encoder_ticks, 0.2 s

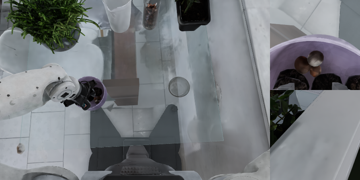R joints -13 -28 61 -45 10 37 80, 563 -500 409, 72 41 -56, 50 -87 1, 80. L joints 138 30 -114 -124 -5 -4 -50, 294 217 107, -2 -13 -99, -61 79 -9, 30. Camera 157 12 855, 22 0 -97, 0 -100 0
1900,1727,2738,1532,2161,2469,2953,80,3621,2390,751,639,1995,2005,1477,30

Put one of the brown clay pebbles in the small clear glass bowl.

1900,1727,2738,1532,2161,2469,2953,80,3631,2393,753,643,2015,1980,1490,30
